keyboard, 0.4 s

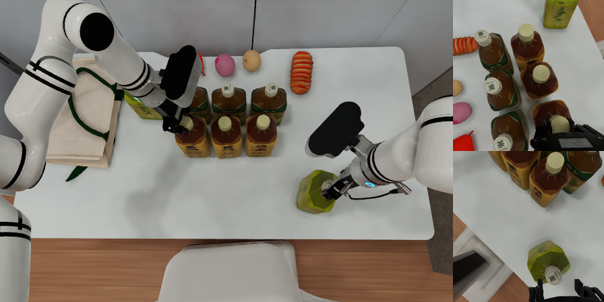R 204 611 89, -1 100 0, 72 0 70, 53. L -121 636 237, 25 96 -7, -26 0 -97, 30. Camera 848, -4 97 25, 100 4 0

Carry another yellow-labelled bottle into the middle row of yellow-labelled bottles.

L> d1 f3 z24
